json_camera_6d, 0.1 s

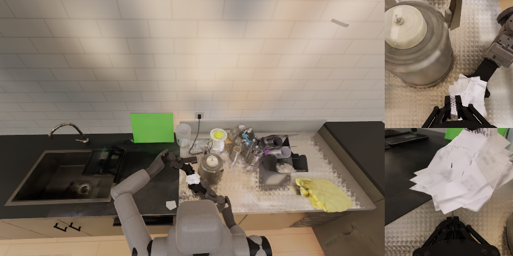R 0 438 1253, -77 -30 56, 62 -56 55, 3. L 9 324 1175, 66 50 56, 4 72 -69, 9. Camera 1247, 2 -69 -72
{"right": {"position": [0.000, 0.438, 1.253], "rotation": [-0.153, -0.770, -0.619, 0.616, -0.564, 0.550], "gripper": 0.003}, "left": {"position": [0.009, 0.324, 1.175], "rotation": [0.753, -0.477, -0.453, 0.041, 0.721, -0.692], "gripper": 0.009}}

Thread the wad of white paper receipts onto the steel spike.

{"right": {"position": [0.000, 0.438, 1.253], "rotation": [-0.153, -0.771, -0.618, 0.616, -0.564, 0.550], "gripper": 0.000}, "left": {"position": [0.009, 0.325, 1.175], "rotation": [0.755, -0.475, -0.453, 0.038, 0.720, -0.693], "gripper": 0.000}}
